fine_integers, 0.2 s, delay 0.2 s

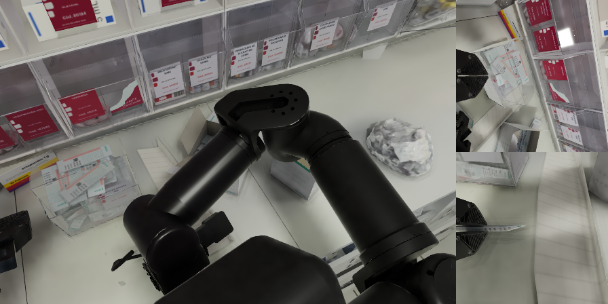R 387 11 33, 57 6 -82, -81 -8 -58, 7. L 380 175 336, 68 -41 -61, -51 -86 0, 0. Camera 41 37 796, 51 -33 -79, -52 -85 1
38681,1111,3296,-19503,17631,-5570,705,38044,17529,33643,25300,-6872,12508,0

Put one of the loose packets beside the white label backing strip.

38557,1025,2421,-19552,17670,-5506,2094,38059,17536,33637,25294,-6874,12510,0
